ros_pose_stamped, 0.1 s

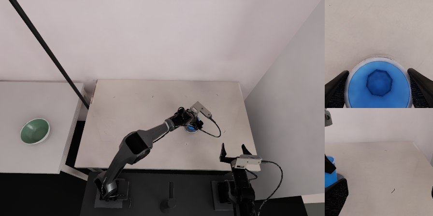R 181 -303 149, 98 -5 -19, -4 -100 2, 94. L 354 -139 80, 32 -38 -87, -76 -65 1, 71. Camera -92 43 1000, 49 0 -87, 1 -100 1
right_pose: {position: {x: 0.1808, y: -0.3034, z: 0.1490}, orientation: {x: 0.773, y: -0.012, z: 0.634, w: 0.021}}
right_gripper: {position: 0.0938}
left_pose: {position: {x: 0.3540, y: -0.1391, z: 0.0798}, orientation: {x: 0.879, y: -0.401, z: 0.234, w: 0.112}}
left_gripper: {position: 0.0709}

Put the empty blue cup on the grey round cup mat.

left_pose: {position: {x: 0.3540, y: -0.1390, z: 0.0797}, orientation: {x: 0.879, y: -0.400, z: 0.234, w: 0.111}}
left_gripper: {position: 0.0678}
